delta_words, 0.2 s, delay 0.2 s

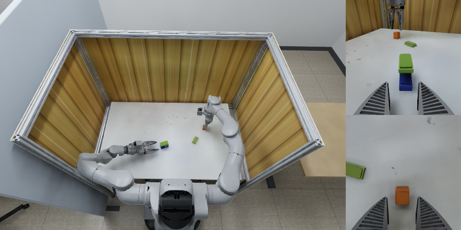R 292 1347 758, 0 100 0, 21 0 98, 57. L -117 1370 571, 85 43 30, 33 1 -94, 56. Camera 1416, 1 85 53, 100 -1 0

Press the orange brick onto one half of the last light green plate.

R away 1 tipaway 0 open 1 L left 1 down 8 near 6 tipaway 1 tipright 3 open 2
